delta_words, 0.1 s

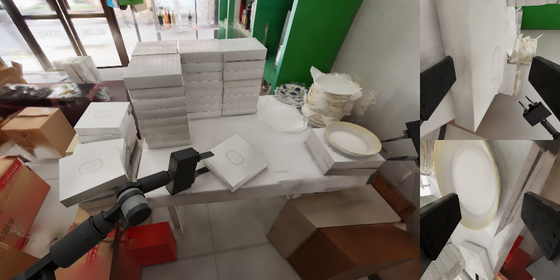R 599 443 417, -21 78 59, 27 62 -73, 55. L -13 543 446, 73 31 61, 24 -95 21, 70. Base. Head 0 44. Camera 614, 0 69 72, 100 0 0

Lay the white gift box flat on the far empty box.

R right 0 open 1 L left 4 up 10 near 3 tipaway 1 tipright 1 close 1 B500500500 E500499
